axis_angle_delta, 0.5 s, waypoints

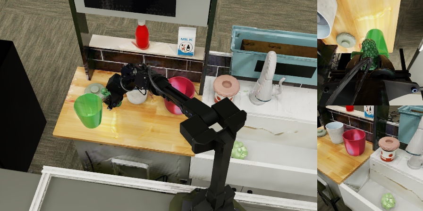R 234 283 283, 12 55 -83, -99 12 -7, 27. Camera -338 68 1091, 57 9 -82, 16 -99 0

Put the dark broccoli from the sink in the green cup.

position: -0.3 6.6 -0.4; rotation: 0.17 0.10 0.98 6.5; gripper: 0.0
